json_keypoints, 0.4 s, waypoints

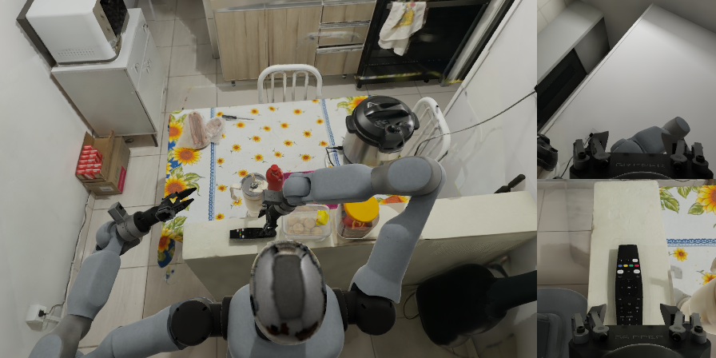R 352 51 90, 1 45 -90, 100 -1 1, 69. L 346 240 380, 26 -90 35, -83 -3 55, 69. Camera -128 30 1229, 51 -2 -86, -7 -100 -2
{"right": {"points": [350.5, -2.3, 197.2, 307.7, 51.9, 89.4, 396.8, 50.6, 90.2]}, "left": {"points": [314.0, 347.6, 338.0, 308.7, 238.3, 404.3, 382.7, 241.0, 355.3]}}

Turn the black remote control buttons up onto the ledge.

{"right": {"points": [348.6, -2.3, 197.4, 305.0, 51.6, 89.7, 394.7, 50.6, 90.3]}, "left": {"points": [313.9, 347.6, 337.9, 308.2, 238.4, 404.7, 383.1, 241.1, 355.0]}}
